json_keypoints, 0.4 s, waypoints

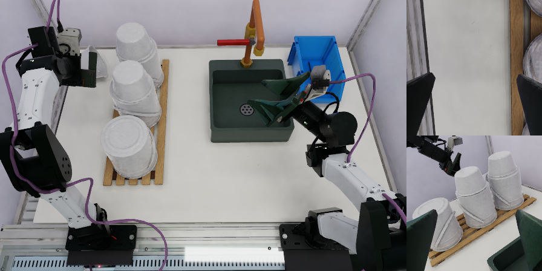R 292 -133 323, 54 77 33, 84 -48 -26, 86. L 443 393 194, 68 4 -73, -6 -99 -11, 87. Camera -171 1 943, 48 1 -88, 0 -100 -1
{"right": {"points": [227.0, -226.2, 283.0, 247.0, -107.9, 336.2, 336.4, -158.6, 308.9]}, "left": {"points": [361.2, 388.4, 281.8, 440.1, 339.9, 188.6, 446.4, 446.2, 200.3]}}

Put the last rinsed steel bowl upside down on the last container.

{"right": {"points": [227.0, -226.2, 282.9, 246.6, -107.7, 336.2, 336.8, -158.7, 308.6]}, "left": {"points": [412.6, 416.5, 259.8, 504.8, 356.6, 187.8, 499.8, 462.7, 173.0]}}
